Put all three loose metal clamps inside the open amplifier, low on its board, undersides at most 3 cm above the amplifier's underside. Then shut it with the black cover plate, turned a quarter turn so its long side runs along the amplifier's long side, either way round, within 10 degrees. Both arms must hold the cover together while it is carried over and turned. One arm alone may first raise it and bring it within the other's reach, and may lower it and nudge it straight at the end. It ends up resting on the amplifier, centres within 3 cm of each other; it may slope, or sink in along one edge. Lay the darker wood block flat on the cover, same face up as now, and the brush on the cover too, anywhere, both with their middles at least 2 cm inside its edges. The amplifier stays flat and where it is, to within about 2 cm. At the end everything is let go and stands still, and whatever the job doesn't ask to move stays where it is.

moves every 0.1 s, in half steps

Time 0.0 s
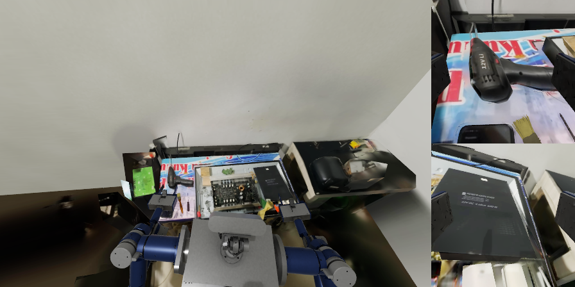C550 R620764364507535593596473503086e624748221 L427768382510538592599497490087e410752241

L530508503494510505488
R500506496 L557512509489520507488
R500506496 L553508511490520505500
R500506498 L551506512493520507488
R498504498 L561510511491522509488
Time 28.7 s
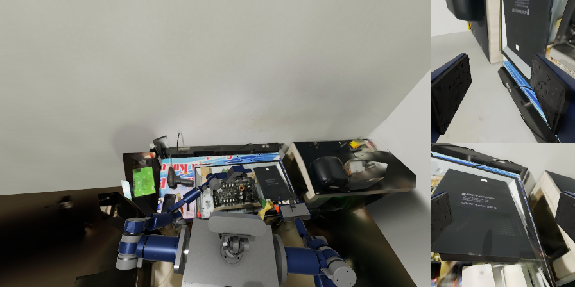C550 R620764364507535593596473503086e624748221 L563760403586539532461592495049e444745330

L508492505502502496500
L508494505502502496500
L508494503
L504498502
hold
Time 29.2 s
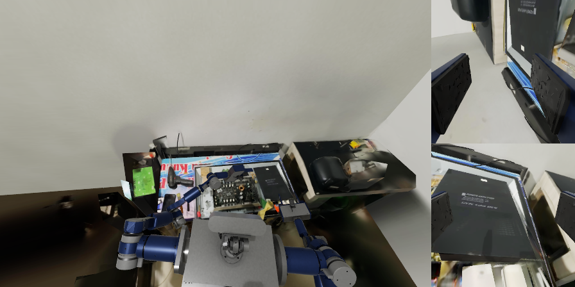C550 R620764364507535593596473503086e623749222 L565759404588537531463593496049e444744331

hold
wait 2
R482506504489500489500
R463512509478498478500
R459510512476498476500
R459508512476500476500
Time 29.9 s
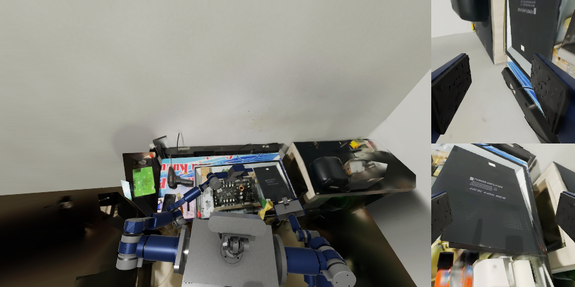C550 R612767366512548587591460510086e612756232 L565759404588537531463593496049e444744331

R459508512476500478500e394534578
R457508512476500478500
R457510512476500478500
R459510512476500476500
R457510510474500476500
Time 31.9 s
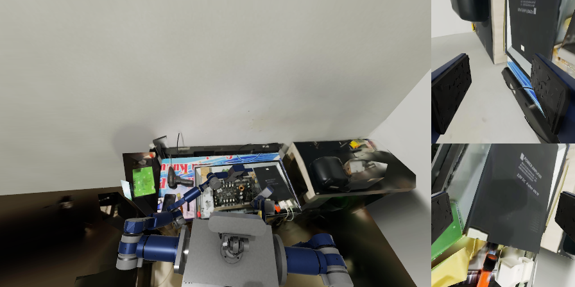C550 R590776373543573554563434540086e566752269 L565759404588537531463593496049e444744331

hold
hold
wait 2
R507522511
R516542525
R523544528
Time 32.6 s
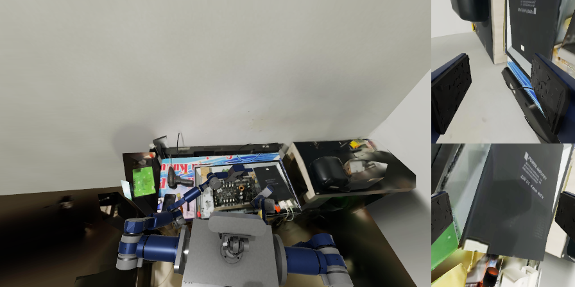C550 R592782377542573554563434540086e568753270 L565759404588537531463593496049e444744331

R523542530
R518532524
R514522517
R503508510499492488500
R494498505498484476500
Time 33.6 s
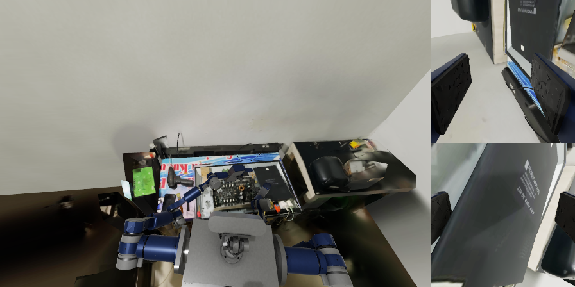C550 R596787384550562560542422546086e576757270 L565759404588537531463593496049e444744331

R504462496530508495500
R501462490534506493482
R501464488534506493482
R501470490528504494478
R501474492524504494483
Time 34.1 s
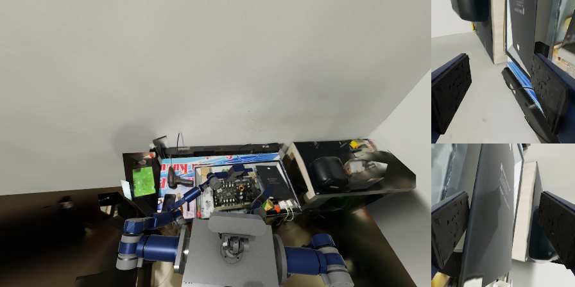C550 R597778381557540572540410519054e579758261 L565759404588537531463593496049e444744331

R501480494518504494479
R502484496512502495483
R502488498506502499478
R502492500502500500482
R502494500502500500478
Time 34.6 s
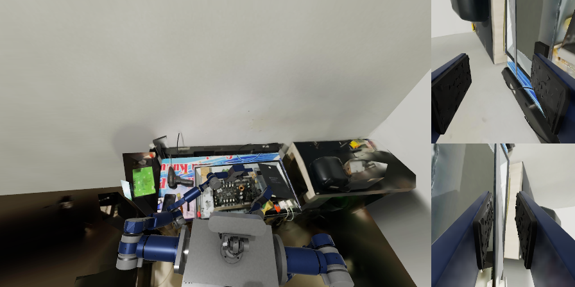C550 R597774381559533574538408511010e581758259 L565759404588537531463593496049e444744331

R502496498502500500483
R502490500
R502484500
R500488500
R500496502
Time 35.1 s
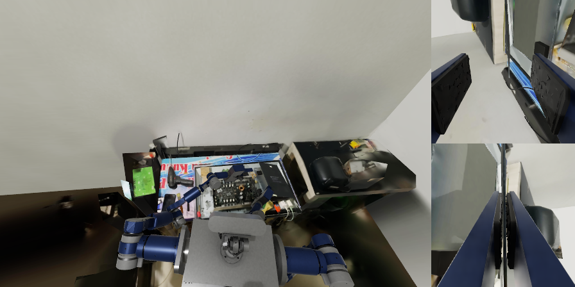C550 R597772380559533574538408510002e581758259 L565759404588537531463593496049e444744331

R500498502
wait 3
R473484494504498500499
R451470488510496499499
R449472488512496499499
R469484493506498499499
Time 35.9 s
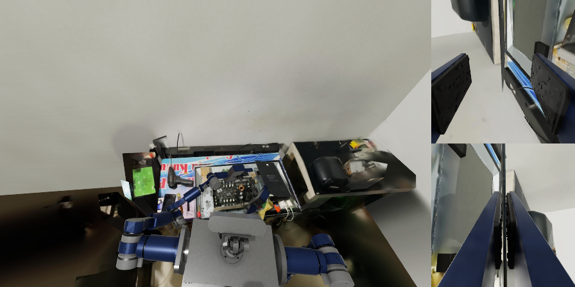C550 R589767378557528577538408506002e579757257 L565759404588537531463593496049e444744331

R475486494504498500499
R473484492506498499499
R475486494506496499499
R479488494
R484490495504500500499
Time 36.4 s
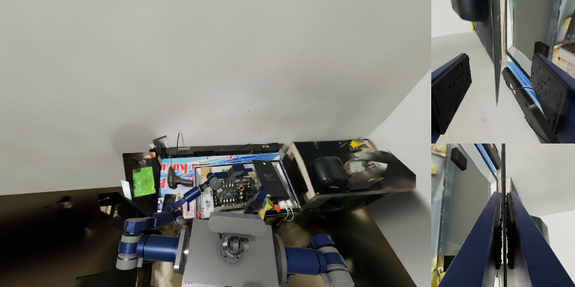C550 R583764377556525579537407503002e578757256 L565759404588537531463593496049e444744331

R488492497
R490494497502498500499
R490494499
R492494499502500500499
R492496497
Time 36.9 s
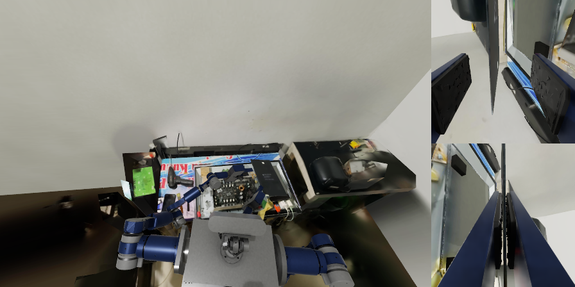C550 R580762376555523580537407501002e577757256 L565759404588537531463593496049e444744331

R492496499502498500499
R494496499
hold
hold
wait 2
L525498506500500498495
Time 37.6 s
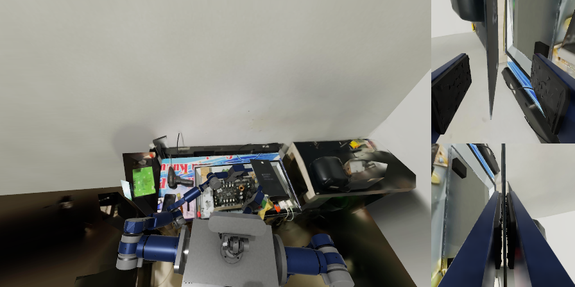C550 R579762376555522581537407500002e577756256 L566760404588537531463593496048e445743331

L543496510502500498495
L533494507502500500493
L527498506500500500492
L527502508500500500492
L525502508500500500492
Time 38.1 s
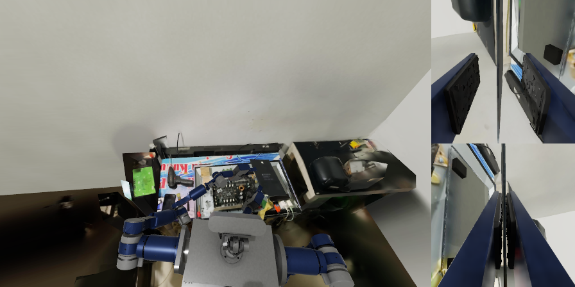C550 R579762376555522581537407500002e577756256 L574760406588536532463593497033e452738333

L516500505500500500493
L512500503500500500492
L512502505500500500492
L510504505500500500492
L510502503500500500493
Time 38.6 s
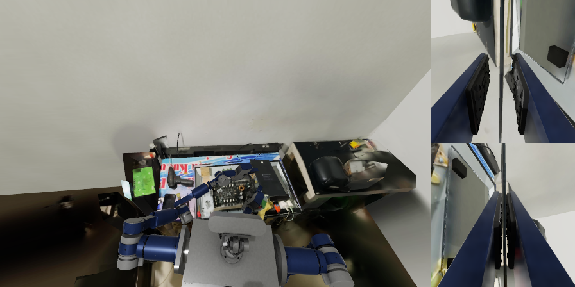C550 R579762376555522581537407500002e577756256 L577761407588536532463593497017e455735335

L510502503
L510502503
L508502503
L504500502500500500495
L500500500500500500495
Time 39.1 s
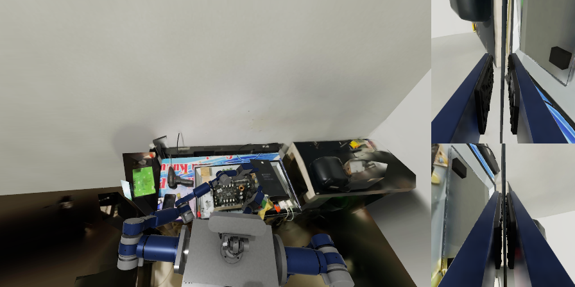C550 R579762376555522581537407500002e577756256 L579761408588536532463593497011e457733335

L500500500500500500495
L500500500500500500495
L500500500500500500496
hold
hold
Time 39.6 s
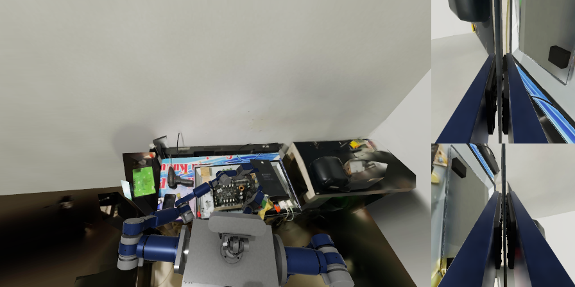C550 R579762376555522581536407501002e577756256 L579762408587537532462592498003e457733335

hold
L500500500498500498506
hold
hold
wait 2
R489502493500486500499 L471502491496492498500
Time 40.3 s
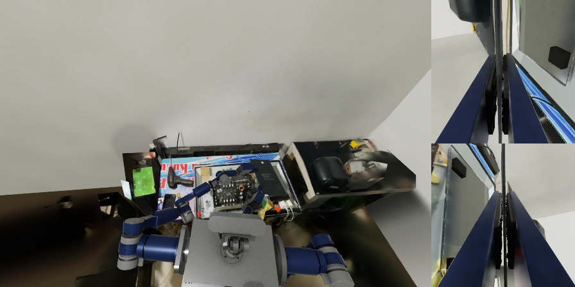C550 R579761376553521582536407501002e578757255 L578761408587536532463593497003e456735334

R477502484500472498499 L444504481494486497500
R485504487500480498499 L458510484494490499500
R485506485498480498499 L460510479492490499500
R478502480498470498499 L447506471492486495500
R487504485500480498499 L464510479494490497500
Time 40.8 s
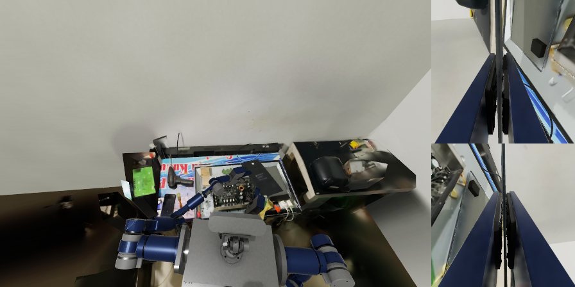C550 R573762372534522591534406509002e591759247 L566762403584536540466593489003e450748322

R491504485500480498499 L466510475494492497500
R482502479500470498499 L449504464493486495500
R489504485500480498499 L468510475494490497500
R491506485500480496499 L469512473494492497500e486524455
R484502479500470498499 L452504462493486493500
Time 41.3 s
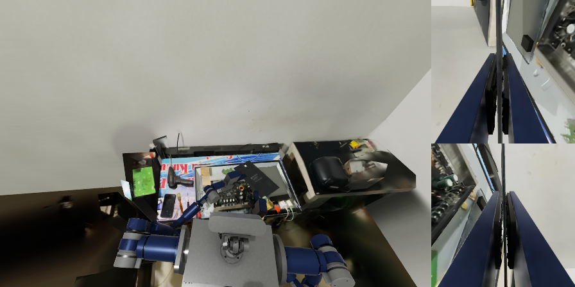C550 R569762367512521597529406517002e610758243 L554763396581534547471594482003e446756307

R493504485498480498499 L472508474494490497500
R493504487500480496499 L473508472496492496500
R484502481500468496499 L458504460495486492500
R484506479500464496499 L454510452493484491500
R484506481500464496499 L455508450495484490500e488512407
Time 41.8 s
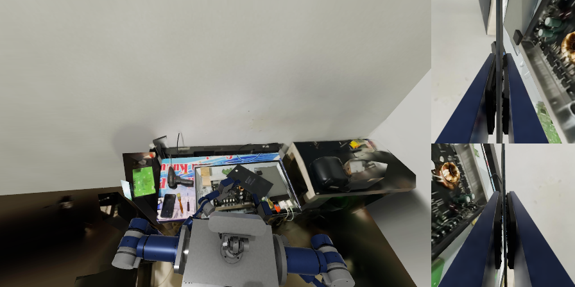C550 R565763363486521597522406524002e634754246 L543764386577532556479595475003e445761286

R484504481502464496499 L457508450495484492500
R486506481502464496499 L461510447495486492500
R487504485501464494499 L463508449497486490500
R485504487501464494499 L465508449497484490500
R483504489502466496499 L467508449499484492500
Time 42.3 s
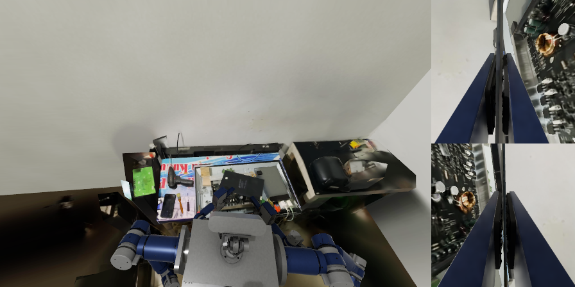C550 R561764359455521587511405528002e658741258 L532765374569527567491595471003e444758261

R485504491502468496499 L470510452499488492500
R493504495502480496499 L483508469497492494500
R494506497502484498499 L490508477500494496500
R490510497502482498499 L488510477502494496500
R492510499502484498499 L488512477500494496500
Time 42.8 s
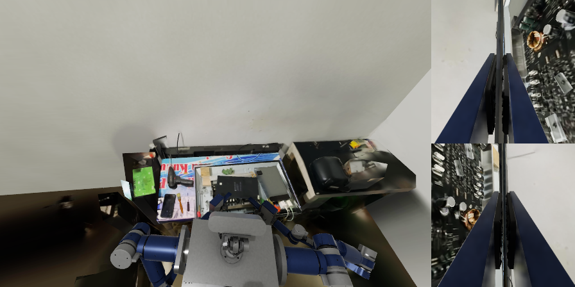C550 R558766357439521577503404529002e667732265 L527767366565523572499596471003e444753246

R494508499502488498499 L490508481500494498500
R496506498502490498499 L495506484
L497504492500498498500
R498506500 L502506496
R498510500 L502508498
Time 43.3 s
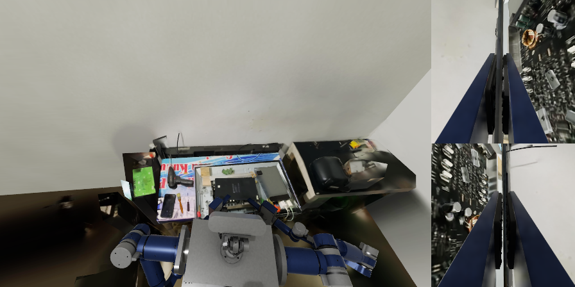C550 R557768357435521573501404529002e668731266 L526769364563523574501595470003e445750241

R500510500 L502508500
R500508500 L504508500
R500508500 L502508498
R500508500 L502506498
R498504500
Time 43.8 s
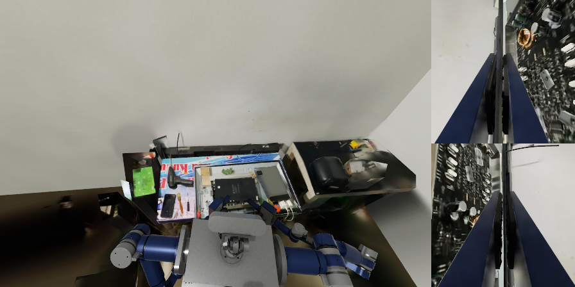C550 R557770357435521573501404529002e667732265 L526771364563523574501595470003e444750241

hold
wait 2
L502498500500500500518
L502498500500502500518
L500500498502502502505
hold
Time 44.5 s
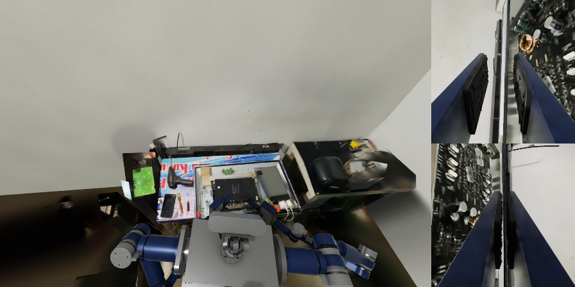C550 R557770357435521573501404529002e667733265 L527770363565521573503595470020e444750241

hold
hold
L496494476502500502508
L490490451502500502508
L489488441500500502509
L489490439500500502507
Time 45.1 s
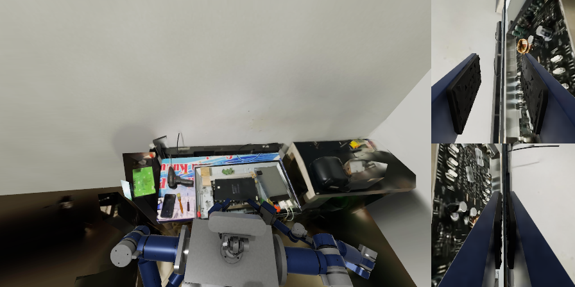C550 R557770357435521573501404529002e667733265 L525768353564521574502595470033e439747235

L458462478507508489509
L431434514512516477507
L424424531518518474508
L424428531518518474506
L437458536511512493507
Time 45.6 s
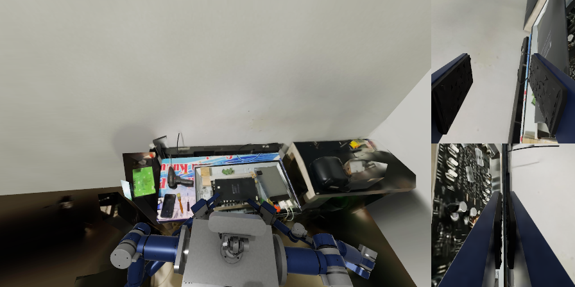C550 R557770357435521573501404529002e667733265 L507752358575500566518596479049e407755248

L449482541505504510506
L474490524503500506500
L481504530497496516505
L472516547493492531505
L469518555493490533506
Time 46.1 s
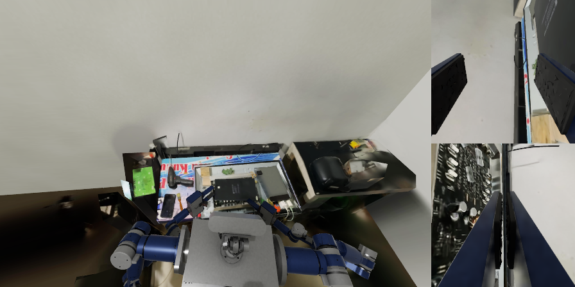C550 R557770357435521573501404529002e667733265 L499752367573512567505597478057e402758256

L469522557493488533505e519522559
L469520557493488533506e515520575
L469520559493490535505
L469520559493490535506
L469518557493490533500
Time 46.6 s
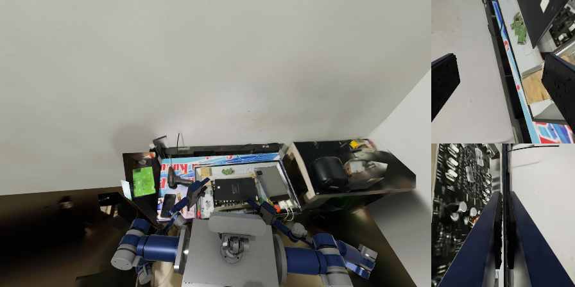C550 R557770357435521573501404529002e667733265 L489759384555541573475591468070e410763277

L473516555493490533505
L473516555493490535500
L477514552493490533506
L478512550493490533505
L482512546493490533506
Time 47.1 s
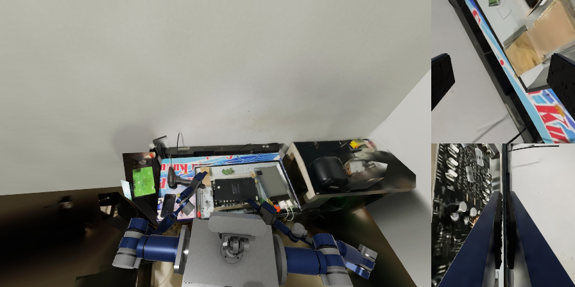C550 R557770357435521573501404529002e667733265 L482764398532561573452576457081e420762300

L484514544493490533505
L486512541491498531500
L490508541486508527500
L493510539484516522500
L495508537481522518500
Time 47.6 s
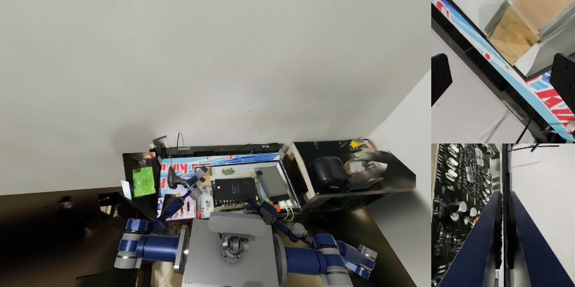C550 R557770357435521573501404529002e667733265 L480768408519575563432556453083e426754320

L497506532481524518500
L501504532481524518500
L502508528479522518500
L506504526481522518500
L508502523481524518500
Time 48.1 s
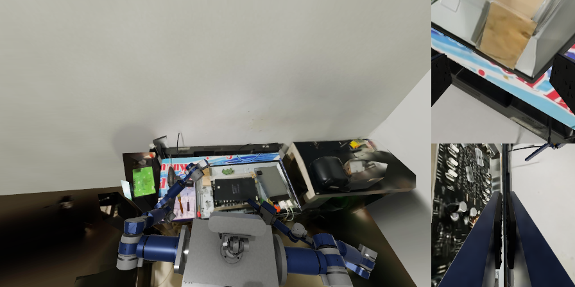C550 R557770357435521573501404529002e667733265 L480771416516589543414534461083e428741337

L510502521479524518500
L510502521482524520500
L510502521482522520500
L510500523481522518500
L510500521481524518500
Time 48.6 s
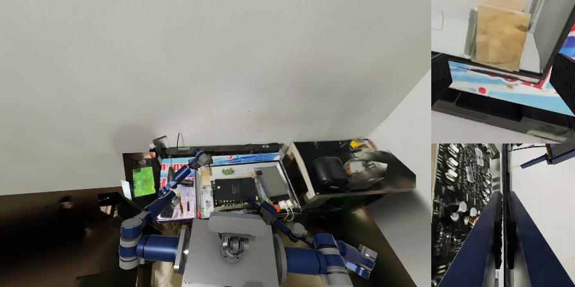C550 R557770357435521573501404529002e667733265 L481773421506597523403511477083e435723351

L510502517481522516500
L509504515485518513500
L507500509493510509500
L504502502
L502508500
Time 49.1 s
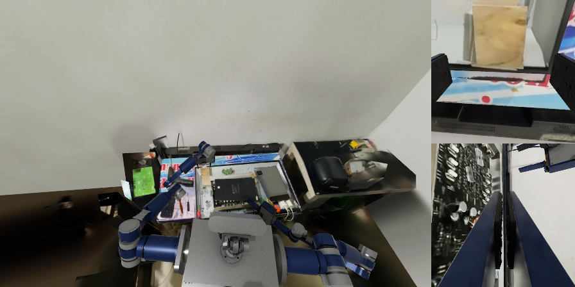C550 R557770357435521573501404529002e667733265 L483774423500599513401501486083e443710355

L500512500
L500512498
L502512498
L502510500
L500506500
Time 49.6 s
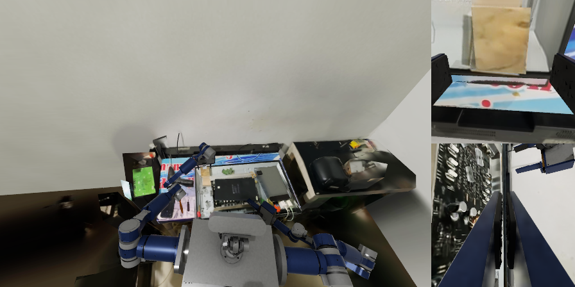C550 R557770357435521573501404529002e667733265 L483777423500599513401502486083e443711355

hold
hold
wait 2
R507502505500498500499
R511504513500496502499
R507506511497496494514
